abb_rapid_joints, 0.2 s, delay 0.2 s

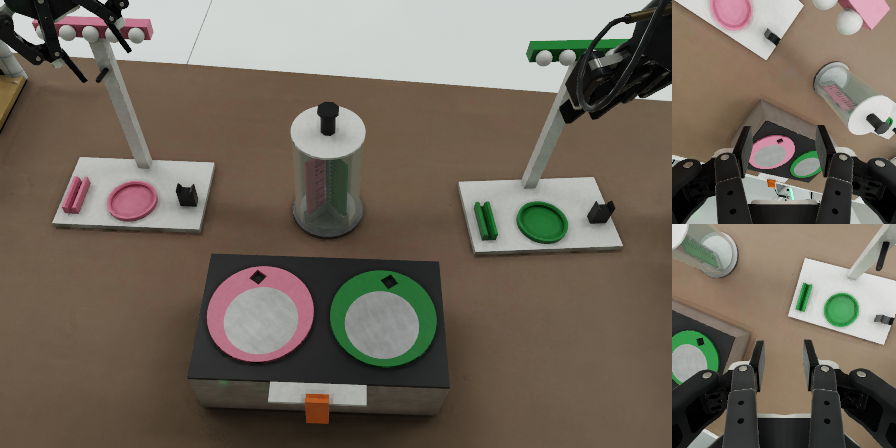R joints 9 -16 4 -120 16 122 -15, 522 -228 315, 23 28 -93, 41 -90 -17, 34. L joints -1 -4 -6 -102 -20 100 -38, 548 309 317, 0 -32 -95, 63 -73 25, 56. Camera 36 4 733, 59 4 -81, 9 -100 1
T_ROB_R: MoveAbsJ [8.8,-15.6,4.3,-120.4,16.5,121.8,-15.4], vmax, fine, tool0;
T_ROB_R: g_MoveTo 34.4;
T_ROB_L: MoveAbsJ [-0.7,-4.0,-6.0,-102.2,-19.6,99.9,-38.4], vmax, fine, tool0;
T_ROB_L: g_MoveTo 56.4;

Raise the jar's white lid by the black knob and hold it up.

T_ROB_R: MoveAbsJ [14.7,-20.7,6.4,-131.8,25.4,140.1,-23.7], vmax, fine, tool0;
T_ROB_R: g_MoveTo 34.0;
T_ROB_L: MoveAbsJ [-1.3,-7.5,-7.0,-109.7,-28.0,107.2,-49.8], vmax, fine, tool0;
T_ROB_L: g_MoveTo 55.8;
